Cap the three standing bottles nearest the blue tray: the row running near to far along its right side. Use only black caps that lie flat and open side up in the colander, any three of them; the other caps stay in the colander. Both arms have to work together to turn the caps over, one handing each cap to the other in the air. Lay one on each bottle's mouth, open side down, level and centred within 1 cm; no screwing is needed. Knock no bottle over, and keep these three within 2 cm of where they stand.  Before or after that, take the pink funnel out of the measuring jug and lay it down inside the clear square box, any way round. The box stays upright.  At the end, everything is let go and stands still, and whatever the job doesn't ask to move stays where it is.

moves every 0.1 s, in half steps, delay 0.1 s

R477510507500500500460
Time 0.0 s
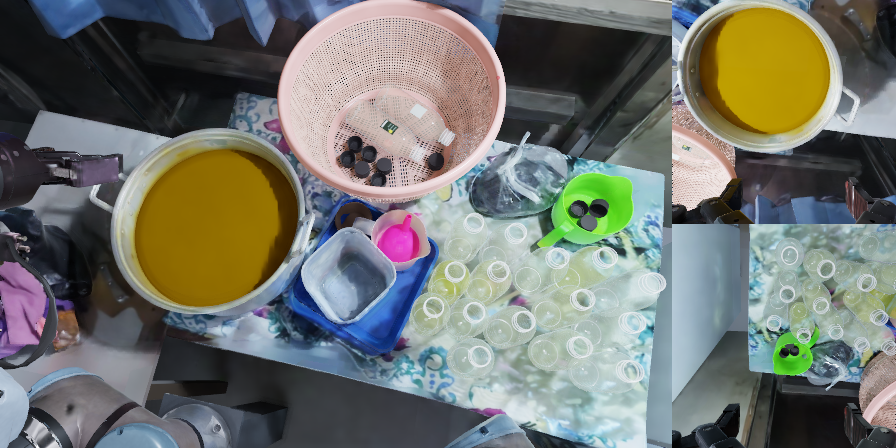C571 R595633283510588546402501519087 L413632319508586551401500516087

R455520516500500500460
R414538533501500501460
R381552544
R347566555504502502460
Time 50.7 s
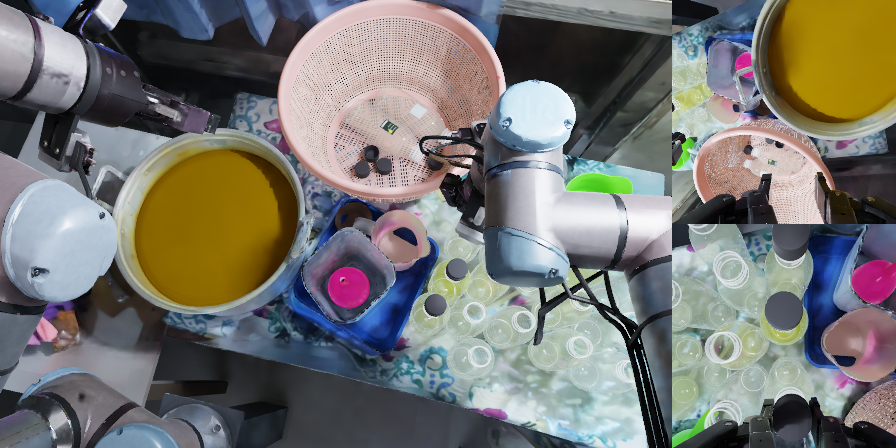C571 R540690313500600500413500549032 L447633331537590524417520551039

R500498500500500500520
R500498500500500500520
R500478500500500500517
R500458500
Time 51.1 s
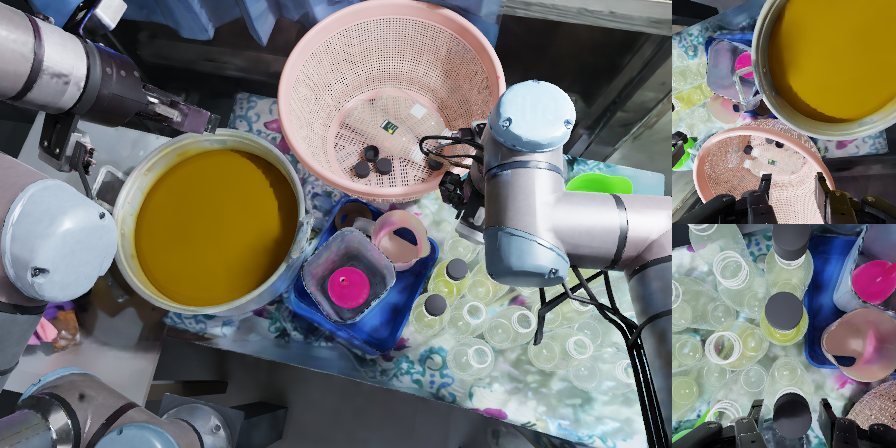C571 R540690312500600500413500549051 L447633331537590524417520551039

R504422502
R508390503
R535368509
R560356515
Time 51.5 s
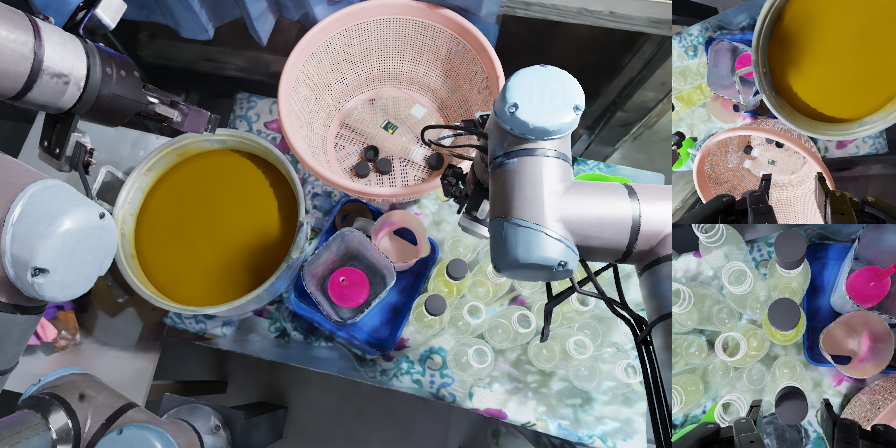C571 R540683313500600500413500549052 L447633331537590524417520551039

R580368522
R592382524
R583408522
R571430519
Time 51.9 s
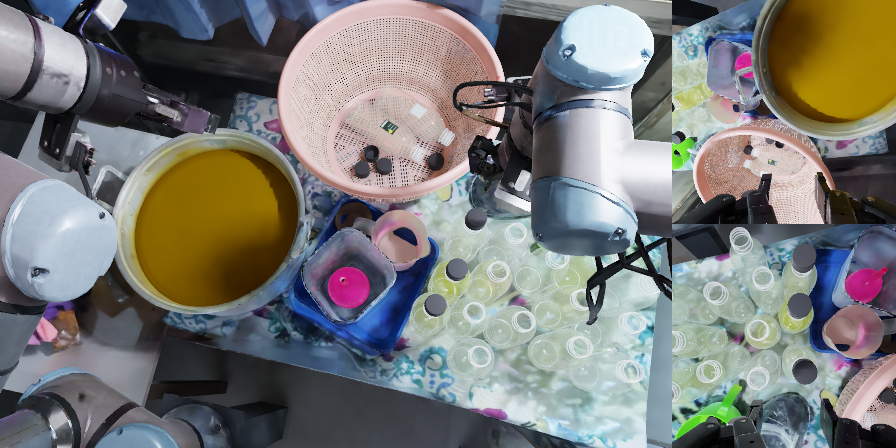C571 R548667315500600500413500549052 L447633331537590524417520551039

R549454512
R531472507
R518484505
R510492502
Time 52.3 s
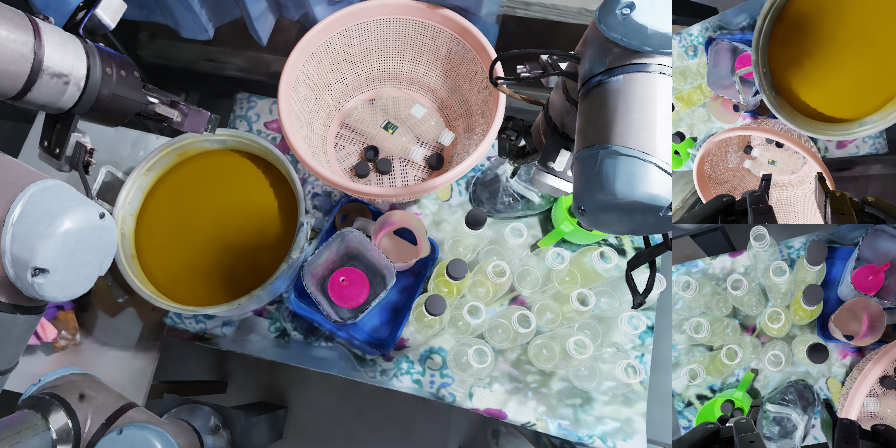C571 R555661317500600500413500549052 L447633331537590524417520551039

R506496500
R503498500
hold
hold
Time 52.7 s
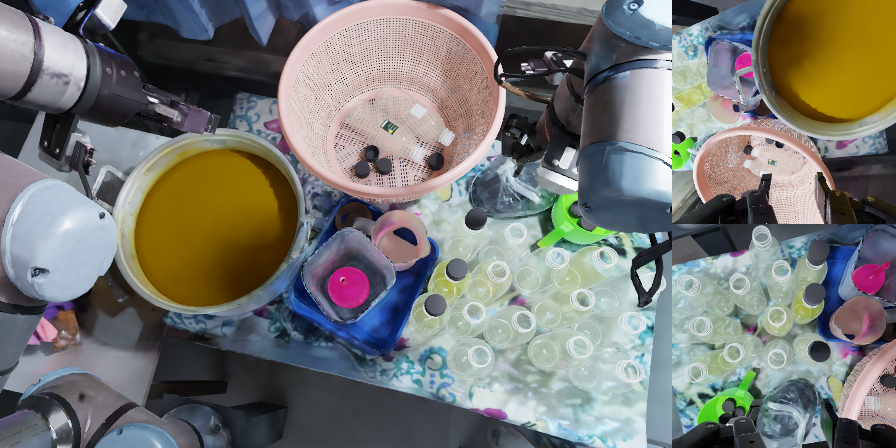C571 R556660317500600500413500549052 L447633331537590524417520551039

hold
hold
hold
hold
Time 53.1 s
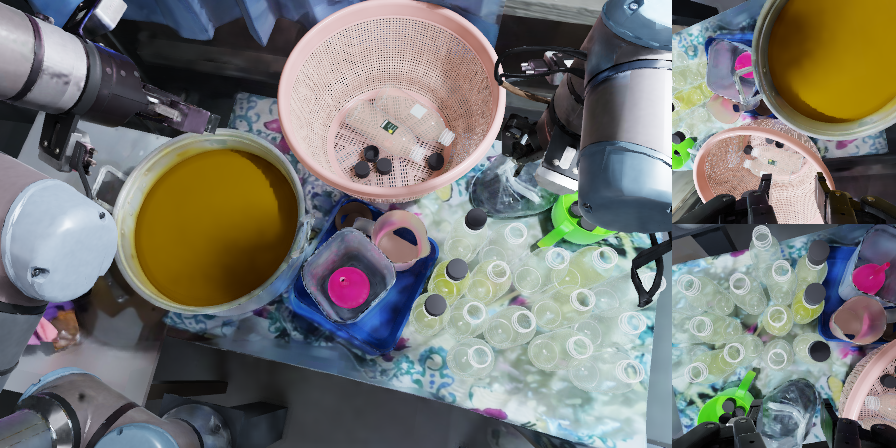C571 R556660317500600500413500549052 L447633331537590524417520551039

hold
hold
hold
hold
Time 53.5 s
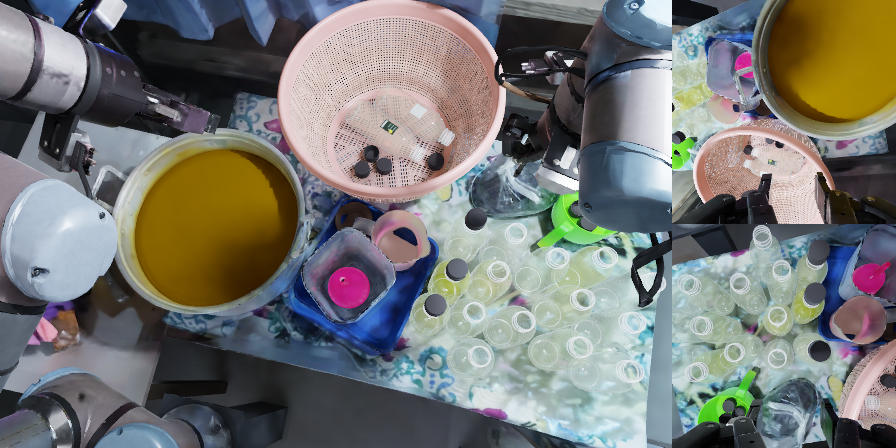C571 R556660317500600500413500549052 L447633331537590524417520551039

hold
hold
hold
hold
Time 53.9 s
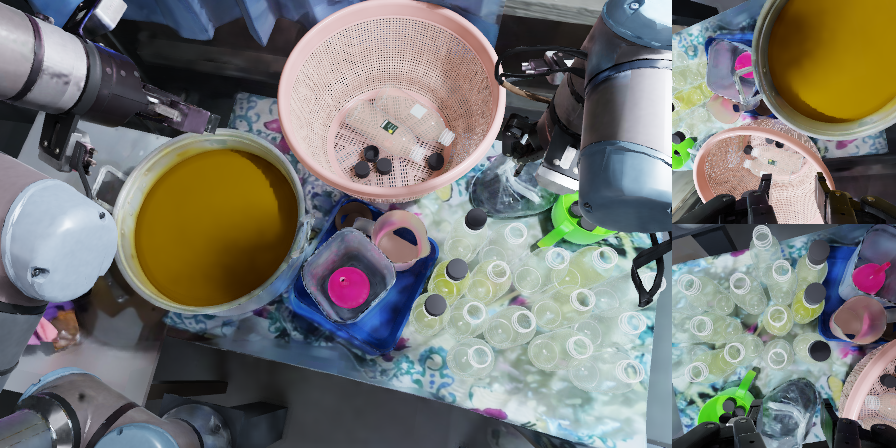C571 R556660317500600500413500549052 L447633331537590524417520551039

done
